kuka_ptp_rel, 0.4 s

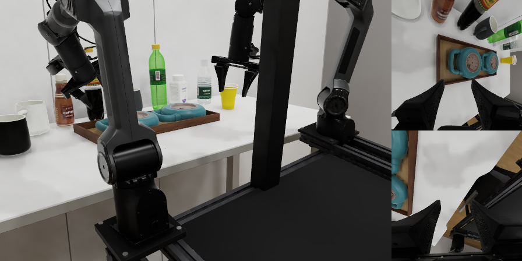R joints 44 78 -61 1 69 108, 190 -124 144, 11 10 -99, -90 -42 -14, 59. L joints -5 96 -76 -33 52 5, 403 177 132, 32 -51 -80, 1 -84 54, 59. Camera -533 597 315, 75 -61 -27, -63 -77 0

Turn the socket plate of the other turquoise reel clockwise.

R: GRIP(59.5)
L: PTP_REL {A1 -0.10, A2 -0.10, A3 0.10, A4 0.04, A5 -0.02, A6 -0.13}
L: GRIP(59.6)
